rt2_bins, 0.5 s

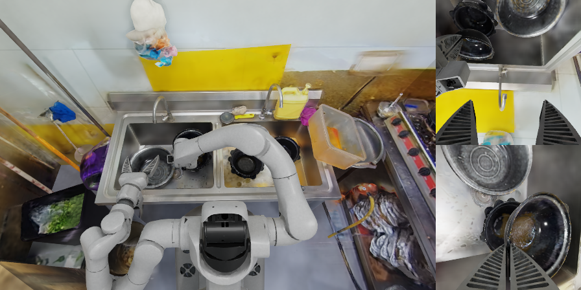R 441 153 251, 48 2 -88, 88 5 48, 4. L 326 337 464, 93 0 -37, -1 100 -4, 119. Camera -133 26 1339, 51 -1 -86, -1 -100 1

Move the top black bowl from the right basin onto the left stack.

0 128 127 112 134 127 121 255 128 128 128 128 128 128 3
